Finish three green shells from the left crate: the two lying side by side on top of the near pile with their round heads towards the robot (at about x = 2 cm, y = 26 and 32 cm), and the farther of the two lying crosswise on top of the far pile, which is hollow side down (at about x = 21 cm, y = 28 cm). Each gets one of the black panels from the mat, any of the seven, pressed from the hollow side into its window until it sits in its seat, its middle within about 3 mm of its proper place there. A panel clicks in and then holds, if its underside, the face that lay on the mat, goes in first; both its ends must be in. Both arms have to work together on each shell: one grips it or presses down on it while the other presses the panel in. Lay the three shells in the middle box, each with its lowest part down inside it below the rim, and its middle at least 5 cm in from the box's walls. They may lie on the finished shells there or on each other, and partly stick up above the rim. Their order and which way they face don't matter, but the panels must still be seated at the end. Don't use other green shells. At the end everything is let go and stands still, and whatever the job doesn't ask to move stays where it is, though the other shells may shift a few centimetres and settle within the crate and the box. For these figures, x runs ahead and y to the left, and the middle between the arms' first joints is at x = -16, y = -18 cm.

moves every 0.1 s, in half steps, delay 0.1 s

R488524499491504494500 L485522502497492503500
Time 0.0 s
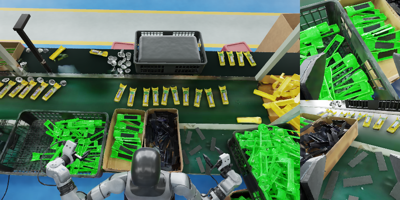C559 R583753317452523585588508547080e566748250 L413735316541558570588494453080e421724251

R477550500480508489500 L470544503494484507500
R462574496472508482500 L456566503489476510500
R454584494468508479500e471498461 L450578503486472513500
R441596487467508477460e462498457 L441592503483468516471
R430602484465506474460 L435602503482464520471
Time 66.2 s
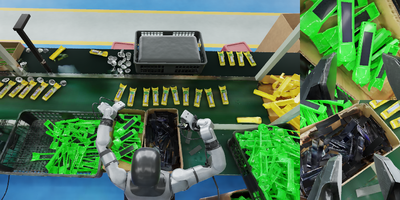C559 R541737352440571537553501585039e577712292 L455755363536593504570475433054e443715318

hold
hold
hold
hold
hold
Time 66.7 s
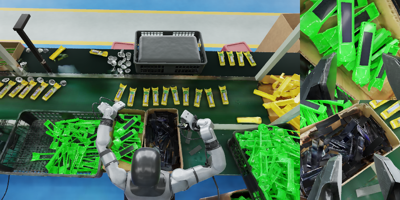C559 R541737352440571537553501585039e577712292 L455755363536593504570475433054e443714318

hold
hold
hold
hold
hold
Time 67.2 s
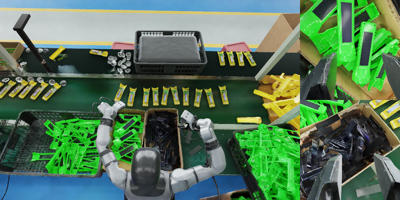C559 R541737352440571537553501585039e577712292 L455755363536593504570475433054e443714318

done
